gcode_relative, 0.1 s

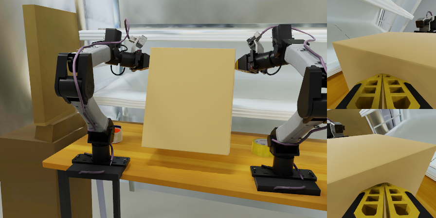R 181 -161 349, 51 82 -27, 76 -57 -30, 0. L 209 157 351, 42 -89 -16, -84 -45 29, 0. Camera -970 -60 461, 96 15 -24, 15 -99 1

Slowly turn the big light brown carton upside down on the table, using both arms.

T1 G91 G1 X-8.2 Y0.1 Z-0.1 A-0.4 B1.5 C0.7 S0.0
T2 G91 G1 X-10.3 Y1.5 Z-1.0 A0.2 B2.1 C0.4 S0.0
